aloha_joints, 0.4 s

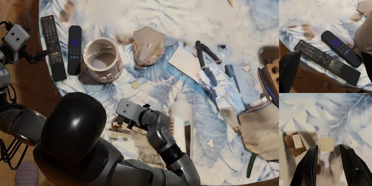R joints -30 -46 42 -35 4 46 52, 164 -32 13, -3 61 -79, 100 2 -2, 29. L joints -5 49 53 -43 1 84 -83, 223 281 163, 74 -30 -60, -37 -93 1, 82. Camera 31 -146 1291, 16 8 -98, 44 -90 0
[-0.084, 0.858, 0.924, -0.744, 0.019, 1.470, -1.440, 1.00, -0.526, -0.795, 0.736, -0.616, 0.077, 0.809, 0.908, 0.36]

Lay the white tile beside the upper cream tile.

[-0.084, 0.858, 0.924, -0.744, 0.019, 1.470, -1.440, 1.00, -0.664, -0.886, 0.538, -0.675, 0.218, 0.921, 1.088, 0.36]
